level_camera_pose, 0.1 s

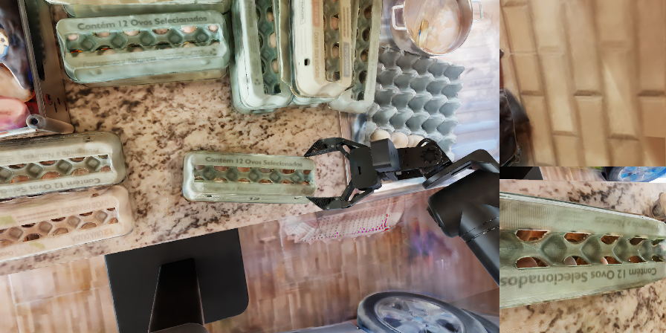R 261 629 -52, -72 68 -15, 5 26 96, 90. L -433 407 118, 16 25 95, 99 1 -17, 95. Camera 694, 23 97 -4, 97 -23 0
R565657237428568485505526596090 L392602280516525595599501483095

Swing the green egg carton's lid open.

R565657237428568485505526596080
